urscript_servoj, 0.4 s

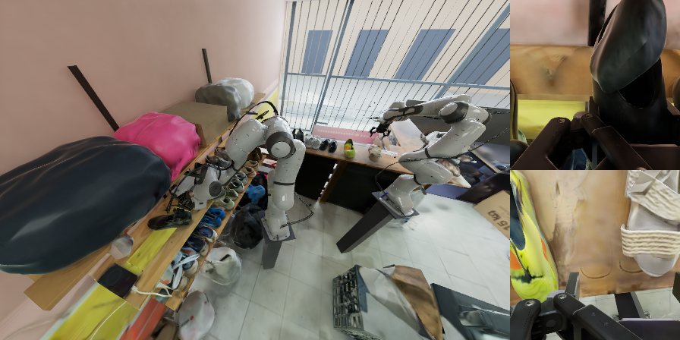R joints -79 18 60 -116 -19 124 -151, 539 -693 216, 0 0 -100, -64 -77 0, 89. L joints 88 -7 -9 -143 -112 160 -58, 121 1030 252, 45 67 -59, 85 -53 4, 59. Camera -481 698 968, 72 -13 -69, -18 -98 0
servoj([-1.3773, 0.3176, 1.0526, -2.0227, -0.3271, 2.1595, -2.6300]) # right
rq_move(0) # right
servoj([1.5287, -0.1297, -0.1608, -2.4957, -1.9565, 2.7972, -1.0176]) # left
rq_move(85) # left

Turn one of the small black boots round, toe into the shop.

servoj([1.5299, -0.0916, -0.1512, -2.4772, -1.9459, 2.8575, -1.0000]) # left
rq_move(198) # left
